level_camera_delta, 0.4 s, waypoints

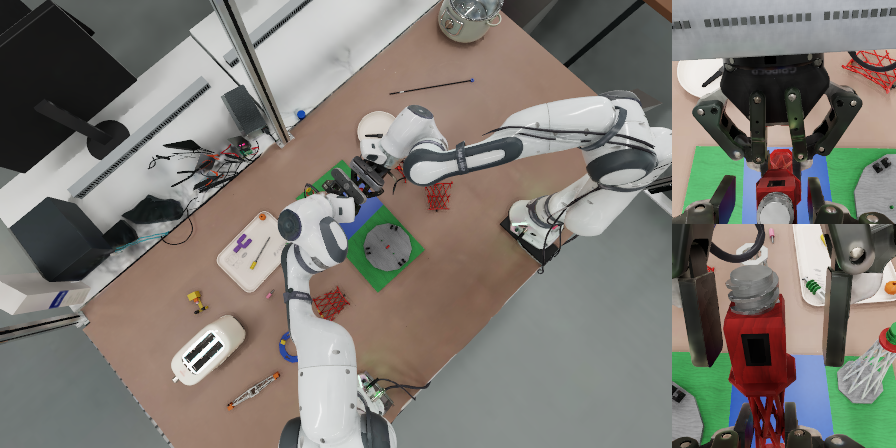R 68 935 237, -42 80 -42, -70 0 71, 22. L 45 866 219, 43 80 42, 68 2 -73, 48. Camera 1181, 0 99 14, 100 0 0

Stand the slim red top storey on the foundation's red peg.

R500500500500500500479 L500502496499500500501
